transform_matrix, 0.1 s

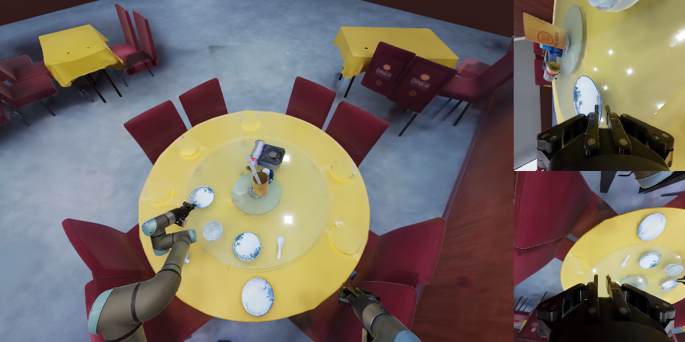R 369 -303 407, 46 1 -89, -1 100 0, 19. L 786 457 57, 66 -39 -64, -56 32 -77, 16. Camera 312 24 1224, 55 3 -83, 5 -100 0
right matrix: -0.885 -0.007 0.465 0.369 -0.005 1.000 0.007 -0.303 -0.465 0.004 -0.885 0.407; gripper: 0.019
left matrix: -0.499 -0.557 0.664 0.786 -0.867 0.315 -0.387 0.457 0.006 -0.768 -0.640 0.057; gripper: 0.016

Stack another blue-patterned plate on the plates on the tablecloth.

right gripper: 0.020
left matrix: -0.499 -0.557 0.665 0.788 -0.867 0.315 -0.386 0.456 0.006 -0.769 -0.640 0.055
